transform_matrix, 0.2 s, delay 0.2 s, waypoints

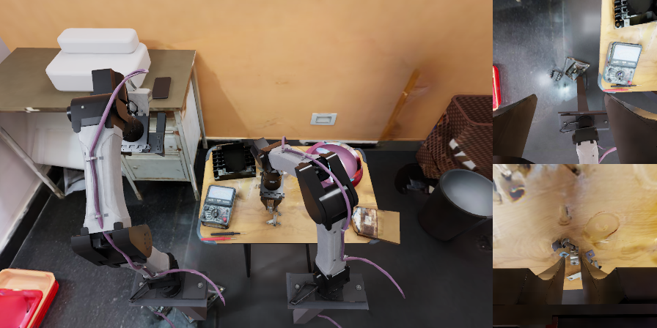R 261 -71 15, -2 -1 -100, -10 -100 1, 20. L 273 269 312, 48 -1 -88, -3 -100 -1, 87. Camera -178 -24 905, 57 4 -82, 2 -100 -3
right matrix: 0.995 -0.095 -0.016 0.261 -0.096 -0.995 -0.006 -0.071 -0.015 0.008 -1.000 0.015; gripper: 0.020
left matrix: 0.875 -0.030 0.483 0.273 -0.029 -1.000 -0.010 0.269 0.483 -0.005 -0.876 0.312; gripper: 0.087

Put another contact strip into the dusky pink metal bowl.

right matrix: 0.995 -0.099 -0.008 0.262 -0.099 -0.995 -0.003 -0.072 -0.007 0.003 -1.000 0.015; gripper: 0.000
left matrix: 0.875 -0.030 0.484 0.273 -0.029 -1.000 -0.010 0.269 0.484 -0.006 -0.875 0.312
